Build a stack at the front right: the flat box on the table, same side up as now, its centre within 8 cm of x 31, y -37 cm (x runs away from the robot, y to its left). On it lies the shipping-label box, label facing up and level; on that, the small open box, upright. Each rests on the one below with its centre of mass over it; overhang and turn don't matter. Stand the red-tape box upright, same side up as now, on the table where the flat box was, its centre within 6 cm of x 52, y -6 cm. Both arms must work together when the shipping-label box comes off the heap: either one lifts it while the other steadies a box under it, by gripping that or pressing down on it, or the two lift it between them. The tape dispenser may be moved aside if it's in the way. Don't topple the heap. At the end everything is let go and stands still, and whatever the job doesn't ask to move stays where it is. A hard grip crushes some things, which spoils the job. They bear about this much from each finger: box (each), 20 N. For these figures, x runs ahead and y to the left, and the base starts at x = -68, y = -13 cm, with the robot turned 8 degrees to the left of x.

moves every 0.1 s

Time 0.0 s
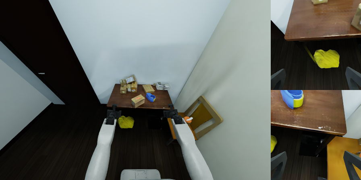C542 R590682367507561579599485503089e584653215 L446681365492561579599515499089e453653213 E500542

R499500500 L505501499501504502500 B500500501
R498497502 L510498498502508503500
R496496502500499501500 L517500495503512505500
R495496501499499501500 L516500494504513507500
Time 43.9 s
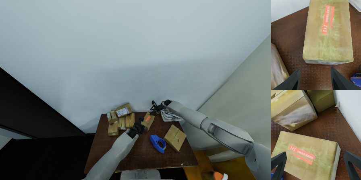C542 R540692367424565495527538589089e619614278 L514699333537573558587494451045e429649215 E500542

R472484508505504513500 L479476498505489500492
R464494503504503512500 L478482501504491500495
R463498502503502511500 L483487501503493500500
R463501501503502511500e476520494 L483488503503493500500
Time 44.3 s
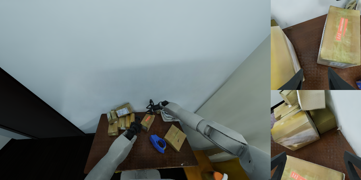C542 R526687370413549503524536590089e614619276 L505689335528568568593498464037e428649209 E500542

R464502502504503512500e474522493 L483487504504492499500
R468506499504503511500 L484489504504493499500e495498494
R467513496503503510500 L481494504503492500491e494498495
R466512500503503511500 L478497506503492500491
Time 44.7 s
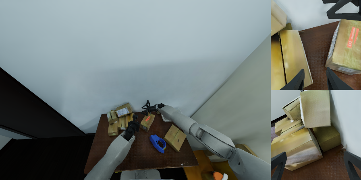C542 R513688371407535509522534591089e604626274 L498685337520564574597498475030e427649206 E500542

R469509503503503510500 L475497508504492500495
R473508504502503508500 L478502505503493500500
R479507505502502506500 L483506503502495500500
R483506505502502505500 L486508502502496500500
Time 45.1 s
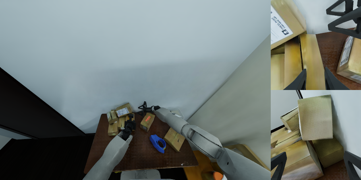C542 R504690373404525513521533592089e594629275 L490684340514560578599499483027e427648204 E500542

R488505505501502504500 L487507502502496501500
R492503504501501503500 L491506501501497501500
R494504503 L495506500500498500495
R495503504501501501500 L497506500500498500495
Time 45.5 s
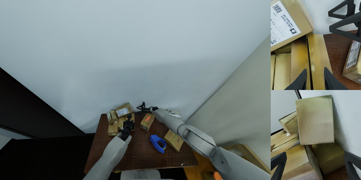C542 R499692373403521515521533592089e587630276 L486685341511559580599500487026e427648203 E500542

R495502505 L497506500
R494501504501501502500 L497506500501499500500
R494501505 L498505500
R495500505501501502500 L498505500500499500500
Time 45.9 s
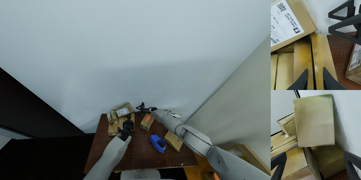C542 R496693374403518515521533592089e583631277 L484687341509558581599500489022e427648202 E500542

R498499504 L498504499
R501499503 L500503499
R503500502 L501503499
R504500503 L501502499
R503500502 L501502499
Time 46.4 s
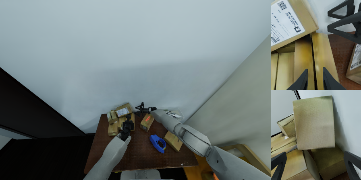C542 R496693374403517516521533592089e582631277 L484687341508558581599500490022e427648202 E500542

R502500502 L501502499
hold
hold
hold
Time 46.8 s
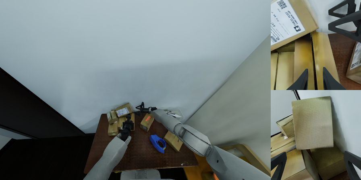C542 R496693375403517516521533592089e582630277 L484688341508558581599500490022e427648202 E500542

hold
R496500500 L500505500
R492500501 L500510500
R490500502 L500513500
R487499502 L501513499
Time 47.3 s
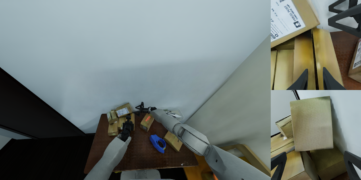C542 R494693376403517516521533592089e580630278 L484691341508558581600500491022e427648202 E500542

R487499502 L501512500
R488500502 L501513500
R492501501 L501508500
R492501500 L501506500
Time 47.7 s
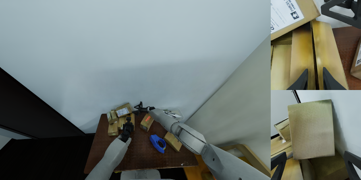C542 R491693376403517517521533592089e576630279 L483696340507558581600500491022e428649202 E500542

R493501501 L501506500
R493501501 L501507500
R492500501 L501509500
R491500500 L501507500
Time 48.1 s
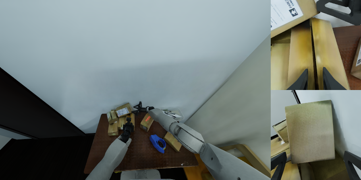C542 R489693377403517517522533592089e574629280 L484698340508557581600500491022e428649202 E500542

R491501500 L501508500
R493501500 L500508499
R496501499 L500508499
R498500499 L499507498
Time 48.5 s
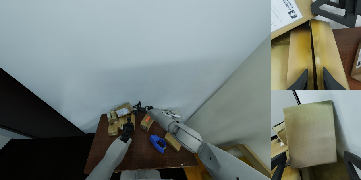C542 R487693377403517517522533592089e572629280 L484698341508556582600500490022e429649202 E500542

L499506498
L499506498
L499506498
L499505498
L499505498
L499505498
R496501500 L499505498
R493501500500499499500 L499505498
R488500499 L499505498
R486498499 L499505498
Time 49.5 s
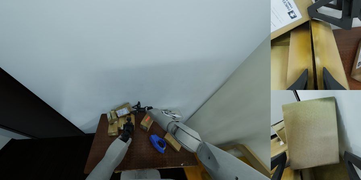C542 R485694377403518516521533592089e570629281 L484698342508556582600500490022e429649203 E500542

R486499499 L499505498
R486501499 L499505498
R491501499500498501495 L499505498
R495499498500497502495 L499505498
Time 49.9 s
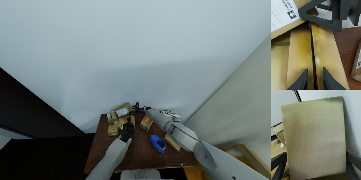C542 R481694376402517514519533592086e566628282 L484698342508556582600500490022e429649203 E500542

R498497498500495502494 L499505498
R500497498500495502494 L499505498
R500497500499496502494 L499505498
R499496500499496502494 L499505498
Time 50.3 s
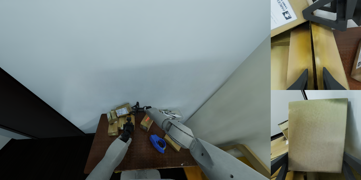C542 R482694375402516507512534593078e561625284 L484698342508556582600500490022e429649203 E500542

R498496500500497502494 L499505498
R498496501500498501494 L499505498
R499496501500500501494 L499505498
R499496501500500501494 L499505498
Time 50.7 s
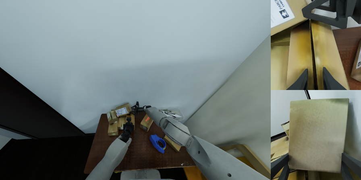C542 R481693375401514503508533594071e557623286 L484698342508556582600500490022e429649203 E500542

R503493498500500501494 L499505498
R507493499499501500495e532512491 L499505498
R516486495500500500495 L499505498
R523484493499501500507 L499505498
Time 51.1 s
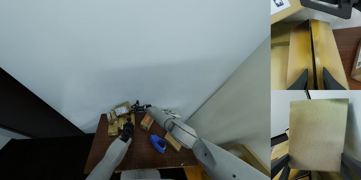C542 R482687374401513503508533594071e568626284 L484698342508556582600500490022e429649203 E500542

R528478490 L499505498
R523485491 L499505498
R525482489 L499505498
R527474487 L499505498
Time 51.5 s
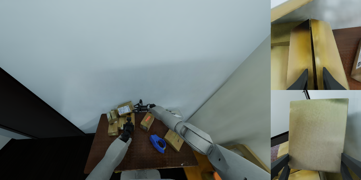C542 R491679371401514504509533594071e586629278 L484698342508556582600500490022e429649203 E500542

R530463481 L499505498
R526479490 L499505498
R516495498 L499505497
R504504500 L499505497
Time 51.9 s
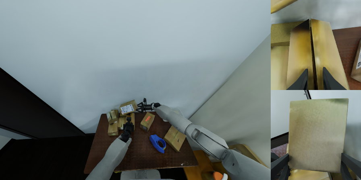C542 R500672369401514505510533594071e599628274 L484698342508556582600500490022e429649203 E500542

R495501496 L499505498
R496499497 L499505498
R498499498 L499505497
L500505498
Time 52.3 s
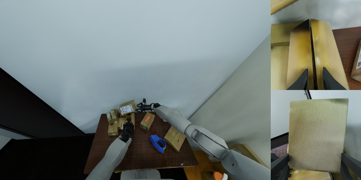C542 R499672368401514505510533594071e599629274 L484698342508556582600500490022e429649203 E500542

L500505498
L500504498
L499505498
L499504498
R510498494497502502500 L498498498
R521496488493503503500 L496492498
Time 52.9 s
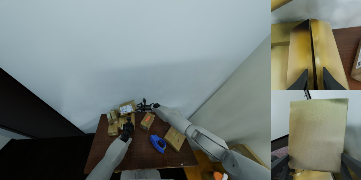C542 R498671367401513506510535593071e599629273 L484698342508556582600500490022e429649203 E500542

R533498482491504504500 L491488499499500498505
R542504483490506503500 L488483501500500497505
R536505486491505502500 L486483504501500497500
R533506483491504503500 L487483505501501497505
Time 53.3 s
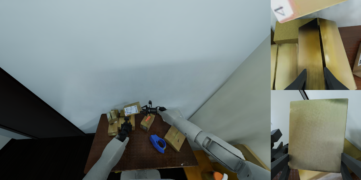C542 R512671360401508511513549586071e611631262 L480696341510559580599497490027e425648201 E500542

R532503482490505504500 L487485504500501496500
R534501481490505505500 L485484505501501496500
R537508480489505504500e522504468 L484486504501501496500
R539512481489505503500e520504467 L486488503500501495500
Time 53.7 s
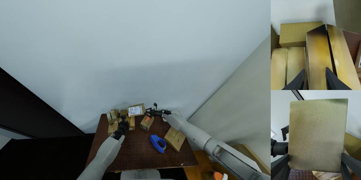C542 R523670354401502517515561578071e619632252 L474692342514560579599490489030e421646201 E500542

R537513478488505504500 L487488503500501495500
R522509483493503503500 L492490503
R522508485494503502500 L493490503501500498505
R528508484492504503500 L492490503501501497505
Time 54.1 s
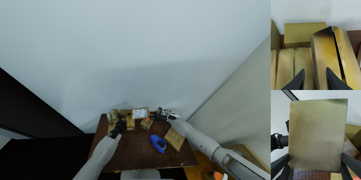C542 R532674347402499522515571569071e625632243 L470691342517560578598486489033e418645201 E500542

R533506482491505505500 L490489503501501496500
R527508488494503502500 L492490503e497499498
R526514484493502501500 L492490503501500497500
R528511483492503503500 L494490503500501496500
